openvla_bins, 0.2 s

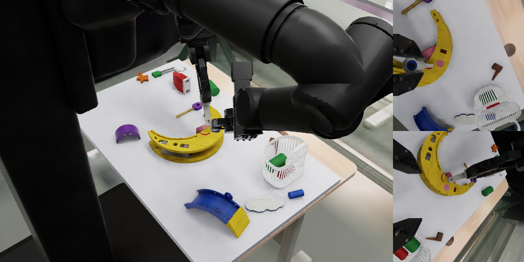R 103 -9 1066, -4 11 99, 100 -1 4, 80. L 28 -99 1198, 16 90 40, 14 38 -92, 27. Camera 898, 0 -73 -68

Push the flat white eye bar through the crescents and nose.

138 137 119 124 148 147 218 135 127 129 145 139 145 0
